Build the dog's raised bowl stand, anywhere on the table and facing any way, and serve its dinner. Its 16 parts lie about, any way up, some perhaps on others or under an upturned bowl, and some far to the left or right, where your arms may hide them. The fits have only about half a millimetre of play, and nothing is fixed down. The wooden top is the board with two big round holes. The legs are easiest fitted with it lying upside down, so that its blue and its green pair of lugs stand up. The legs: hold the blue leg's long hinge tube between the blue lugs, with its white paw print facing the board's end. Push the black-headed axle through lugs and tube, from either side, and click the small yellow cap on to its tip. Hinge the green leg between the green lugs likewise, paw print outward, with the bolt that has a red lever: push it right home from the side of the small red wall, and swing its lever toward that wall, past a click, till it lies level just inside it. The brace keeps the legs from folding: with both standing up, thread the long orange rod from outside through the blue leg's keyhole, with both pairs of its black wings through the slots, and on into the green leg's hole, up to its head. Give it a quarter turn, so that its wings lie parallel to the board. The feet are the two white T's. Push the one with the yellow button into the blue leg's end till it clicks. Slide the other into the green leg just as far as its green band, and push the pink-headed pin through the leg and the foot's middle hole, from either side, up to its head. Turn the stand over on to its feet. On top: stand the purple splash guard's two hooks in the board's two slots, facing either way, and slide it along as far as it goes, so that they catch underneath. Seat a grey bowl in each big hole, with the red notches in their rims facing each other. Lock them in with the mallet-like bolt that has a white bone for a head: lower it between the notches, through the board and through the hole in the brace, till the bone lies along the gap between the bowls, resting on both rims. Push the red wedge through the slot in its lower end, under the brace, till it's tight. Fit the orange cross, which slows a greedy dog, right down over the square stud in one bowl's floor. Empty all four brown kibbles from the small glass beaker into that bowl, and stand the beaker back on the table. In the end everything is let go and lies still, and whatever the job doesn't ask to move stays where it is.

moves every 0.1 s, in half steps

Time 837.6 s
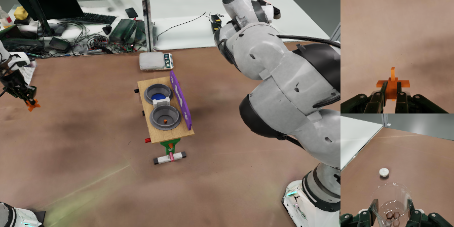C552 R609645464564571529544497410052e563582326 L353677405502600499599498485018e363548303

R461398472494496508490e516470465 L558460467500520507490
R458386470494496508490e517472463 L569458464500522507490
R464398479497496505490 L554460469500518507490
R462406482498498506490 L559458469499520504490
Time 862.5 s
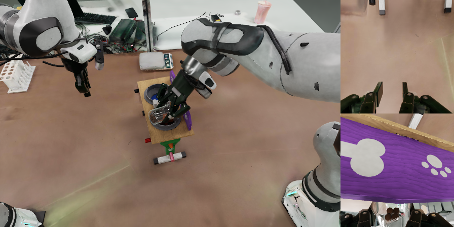C552 R492655367442571460556499417052e586561299 L425647392498600501523501403036e371547288

R499476480476490532490
R500472481477490535490
R500470481477490535490
R500468481477490535490
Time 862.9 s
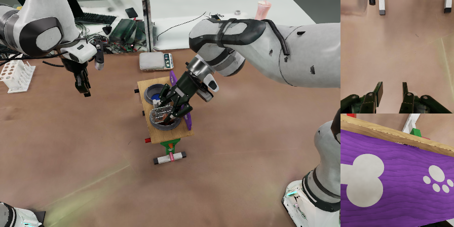C552 R493655368436562455557499418052e587560304 L425647392498600501523501403036e371547288

R500466481479490536490
R499464483479490536490
R499464480483490529490
R497466479489490524490
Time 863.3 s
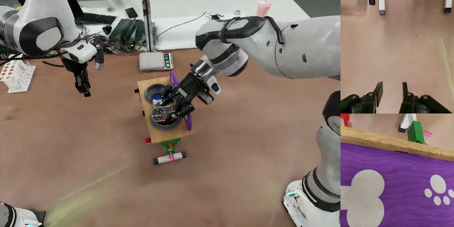C552 R493654369430550449557498418052e586560311 L425647392498600501523501403036e371547288

R495468478493492517490
R494470477495492516490
R494472477496492514490
R495472478496492514490
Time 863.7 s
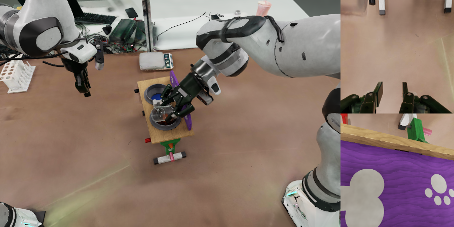C552 R493654368429548448559498419052e587559312 L425647392498600501523501403036e371547288

R498474482497494512490
R499478490496496509490
R502486494497498505490
R504494498
